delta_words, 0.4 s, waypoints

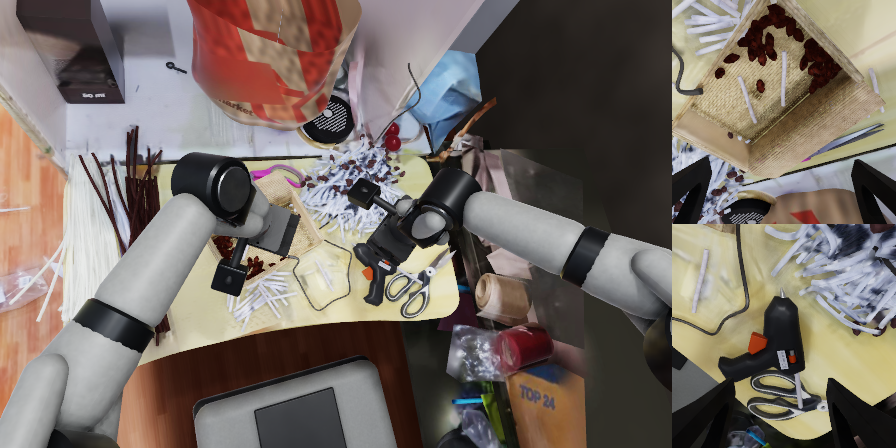R 262 677 190, 0 100 0, 60 0 80, 59. L 18 655 192, 4 99 16, -96 -1 27, 89. Camera 806, 23 93 30, 97 -24 0

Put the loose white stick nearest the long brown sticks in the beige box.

done
